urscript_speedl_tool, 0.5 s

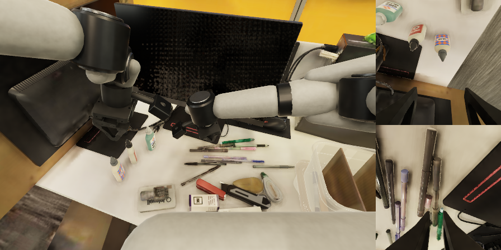R 79 486 407, 26 96 7, -18 -2 98, 14. L -164 319 299, -26 97 1, -3 0 -100, 55. Base. Camera 538, 0 72 69, 100 0 0

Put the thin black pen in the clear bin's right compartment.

speedl(in_tool([0.015, -0.001, 0.030, 0.03, 0.00, 0.05]), a=5) # right
rq_move(217) # right
speedl(in_tool([0.000, 0.000, 0.000, 0.00, 0.00, 0.00]), a=5) # left
rq_move(97) # left
set_base([0.000, 0.000, 0.000])
